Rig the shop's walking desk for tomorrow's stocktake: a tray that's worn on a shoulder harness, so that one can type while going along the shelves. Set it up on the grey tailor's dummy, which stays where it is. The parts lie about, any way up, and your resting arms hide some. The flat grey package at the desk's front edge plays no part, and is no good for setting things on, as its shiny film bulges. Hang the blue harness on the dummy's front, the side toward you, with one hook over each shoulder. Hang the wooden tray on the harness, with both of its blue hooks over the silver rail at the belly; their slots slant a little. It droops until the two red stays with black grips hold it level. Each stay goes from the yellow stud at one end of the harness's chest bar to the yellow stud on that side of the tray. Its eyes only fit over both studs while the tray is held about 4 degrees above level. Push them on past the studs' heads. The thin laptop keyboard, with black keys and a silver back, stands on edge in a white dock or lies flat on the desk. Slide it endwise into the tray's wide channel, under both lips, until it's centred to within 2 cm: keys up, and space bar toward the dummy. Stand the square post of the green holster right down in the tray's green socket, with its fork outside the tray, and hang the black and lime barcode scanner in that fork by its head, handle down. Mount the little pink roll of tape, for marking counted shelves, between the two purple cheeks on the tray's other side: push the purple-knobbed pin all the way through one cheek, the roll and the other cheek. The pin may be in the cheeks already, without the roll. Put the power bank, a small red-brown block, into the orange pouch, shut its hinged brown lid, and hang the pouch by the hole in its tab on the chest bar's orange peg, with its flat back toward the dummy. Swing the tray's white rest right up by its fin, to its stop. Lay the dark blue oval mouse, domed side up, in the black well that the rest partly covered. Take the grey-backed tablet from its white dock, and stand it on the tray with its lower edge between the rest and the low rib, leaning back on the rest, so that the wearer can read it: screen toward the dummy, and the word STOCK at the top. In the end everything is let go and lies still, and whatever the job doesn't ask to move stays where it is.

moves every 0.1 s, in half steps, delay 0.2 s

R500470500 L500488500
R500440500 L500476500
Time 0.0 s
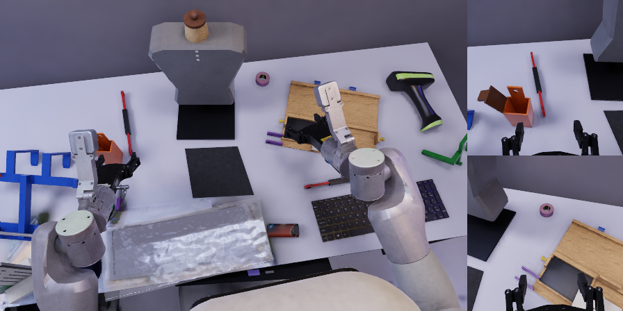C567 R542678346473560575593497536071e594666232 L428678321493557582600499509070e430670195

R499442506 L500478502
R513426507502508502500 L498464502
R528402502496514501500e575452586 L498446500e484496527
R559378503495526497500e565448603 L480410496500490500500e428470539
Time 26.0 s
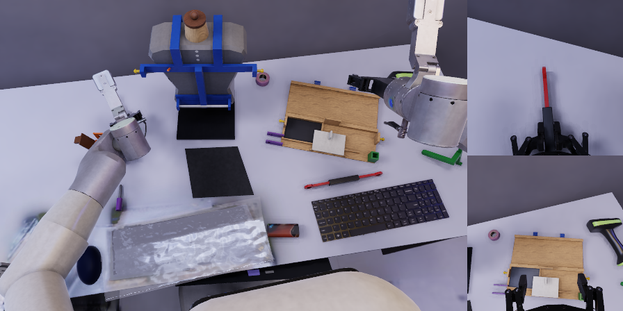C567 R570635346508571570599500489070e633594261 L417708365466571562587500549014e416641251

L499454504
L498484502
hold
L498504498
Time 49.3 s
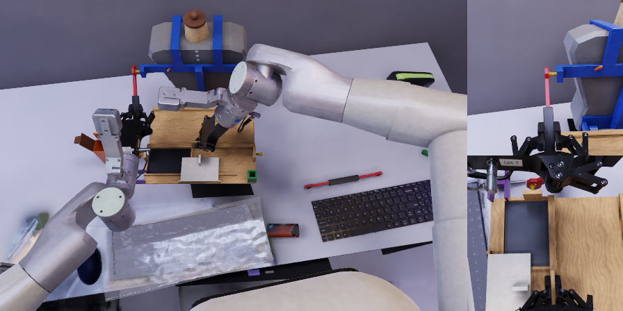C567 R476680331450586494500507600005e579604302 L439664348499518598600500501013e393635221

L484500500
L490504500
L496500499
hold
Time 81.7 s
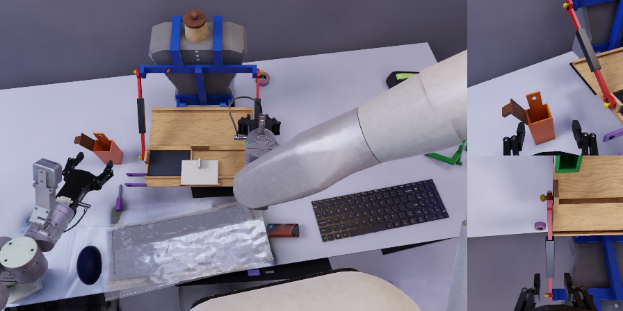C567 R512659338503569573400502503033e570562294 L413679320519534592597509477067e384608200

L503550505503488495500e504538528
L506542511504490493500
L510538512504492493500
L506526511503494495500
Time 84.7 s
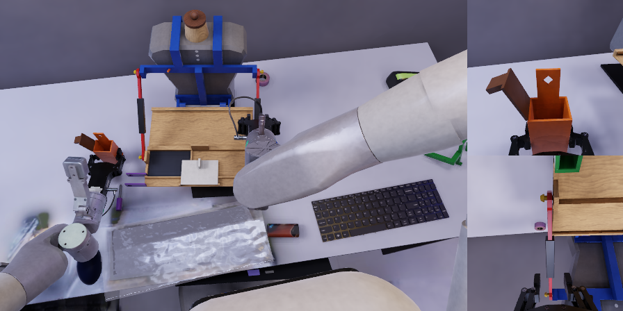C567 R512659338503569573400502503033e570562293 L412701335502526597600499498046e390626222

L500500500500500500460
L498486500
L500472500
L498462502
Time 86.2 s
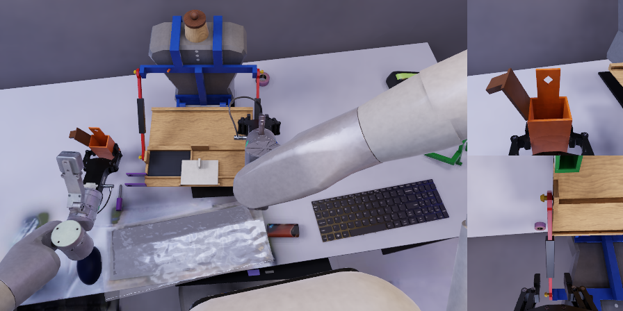C567 R512659338503569572400502503037e570562293 L413694335502526597600500498046e388622220

R497520477490474492500
R498524473488470489500
R499526469485468486500
R501524467484466488500e541512501
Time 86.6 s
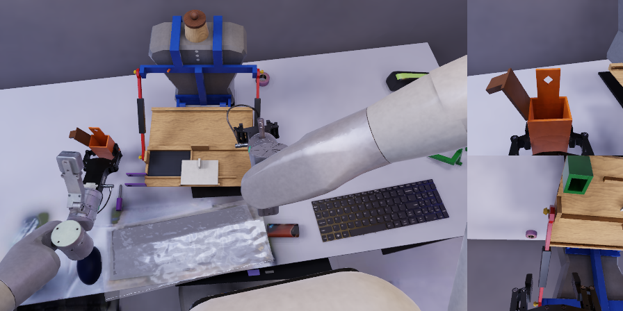C567 R510663334496574567401506487055e573562293 L413694335502526597600500498046e388622220

R501520467486466489500e549518503
R503522460482468490500
R501518457482466490500
R507512461486468489500
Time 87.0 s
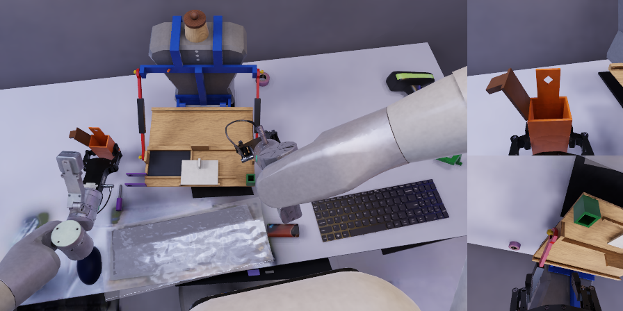C567 R510668327487582556409513461055e579563293 L413694335502526597600500498046e388622220

R509508459486468489500e541516499
R512508456484466488500e547524500
R513512452482468490500
R517514451482468488500
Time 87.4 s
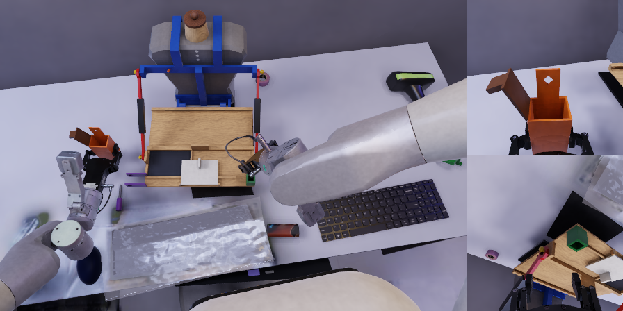C567 R511670318482589543423515438055e585563292 L413694335502526597600500498046e388622220

R522514454485468486500
R528524457487468487500e532530503
R530534457487466487500e535544510
R533546452482468488500
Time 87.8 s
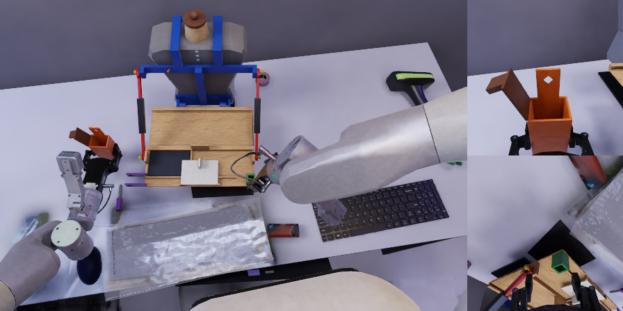C567 R514673309483595527443513419055e590565291 L413694335502526597600500498046e388622220

R537550455485468486500
R526534473490482492500
R526534473490482492500e519540508
R536542467490474488500e521548509
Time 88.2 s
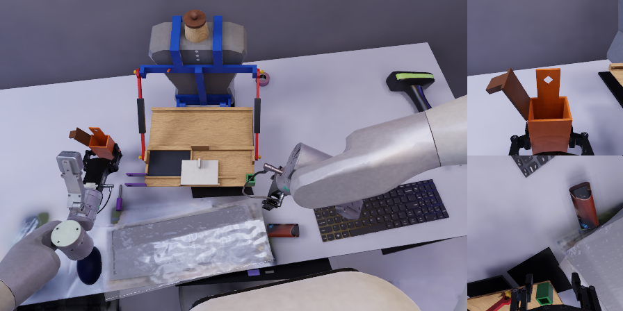C567 R520681301486598515464509407055e595572292 L413694335502526597600500498046e388622220

R527536469490484492500
R530534466490482492500
R536536465492476490500
R537536463492480490500
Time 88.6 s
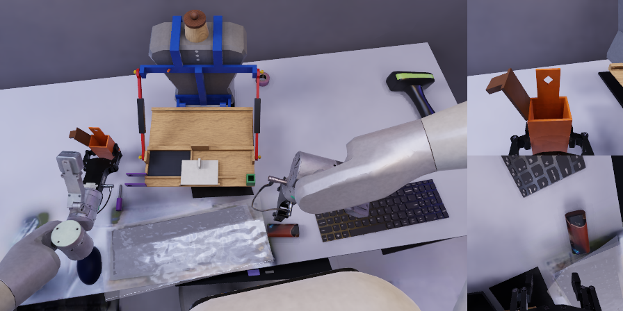C567 R526688296491599508479506402055e597578294 L413694335502526597600500498046e388622220

R530528468493484492500
R525522471495486495500
R522516474495488495500e510518500
R519514480497490495500e510518500
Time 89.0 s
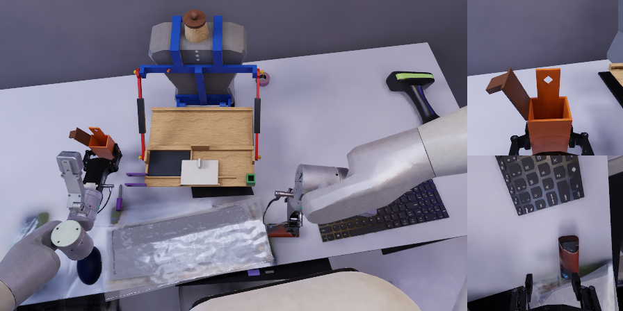C567 R532694290496600503493503400055e597580294 L413694335502526597600500498046e388622220

R512512482497494497500
R510510482497494497500
R512508484498494498500
R512508484498494498500
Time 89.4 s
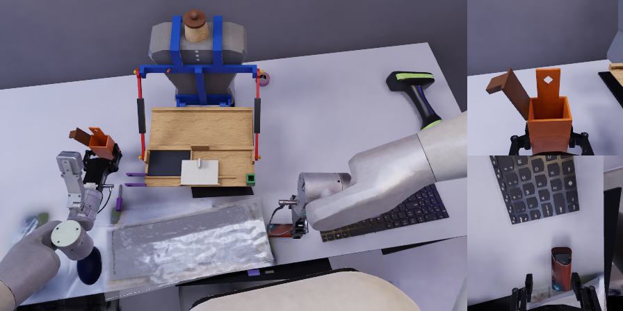C567 R535696287499600501500501400055e598582295 L413694335502526597600500498046e388622220

R512510484497494497500
R509508488
R506504493
R503502495e509508498
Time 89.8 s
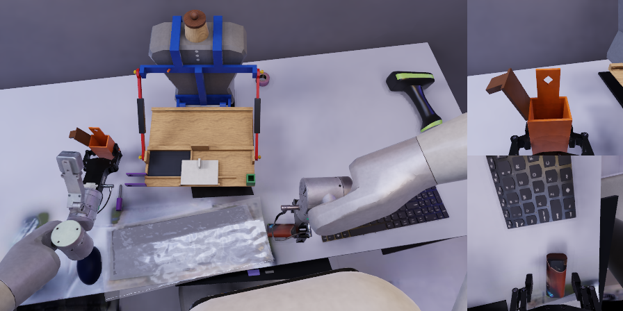C567 R537697285500600500503500400055e598583295 L413694335502526597600500498046e388622220

R503502497e509508498
R501500496
hold
hold
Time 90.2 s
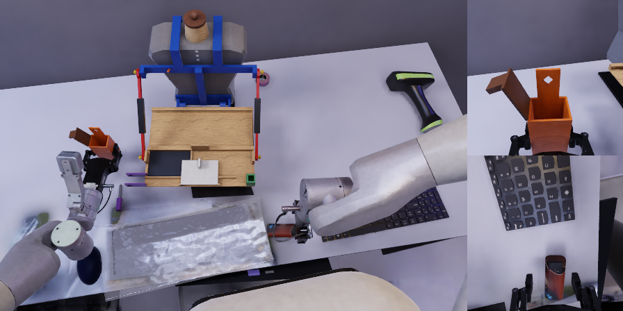C567 R537698285501600500504500400055e599584295 L413694335502526597600500498046e388622220

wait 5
R501518494500502500500
R505536489500506500500
R507540487
R506538491
R503536497e501536504
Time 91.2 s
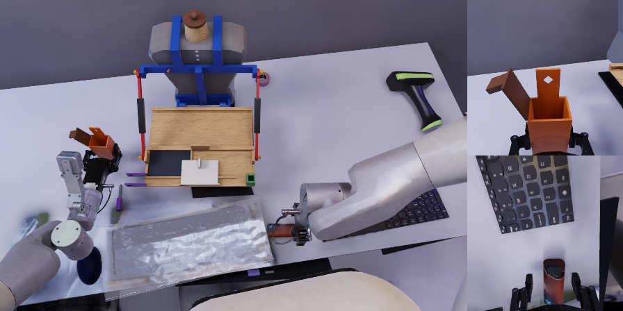C567 R538702284500600500502500400055e598587295 L413694335502526597600500498046e388622220

R502534498e503538503
R501522496498502500460
R502508498500502500460
R500502502500502500460
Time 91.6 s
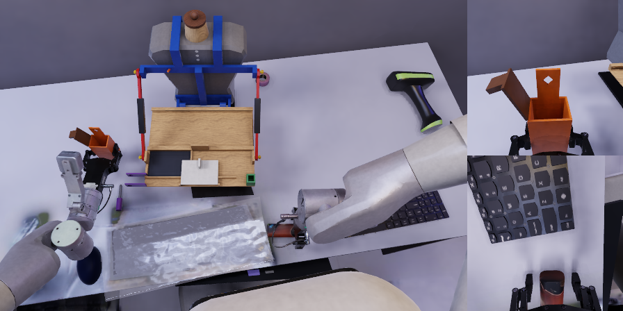C567 R538708283500600500502500400049e598593296 L413694335502526597600500498046e388622220

R500500502500502500466
R500500502500500500466
R500500502500500500466
R500472502
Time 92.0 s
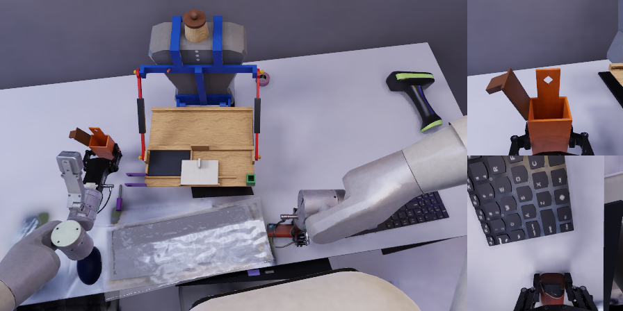C567 R538708283500600500501500400034e598593296 L413694335502526597600500498046e388622220

R502444502
R497458505
R496486507
hold
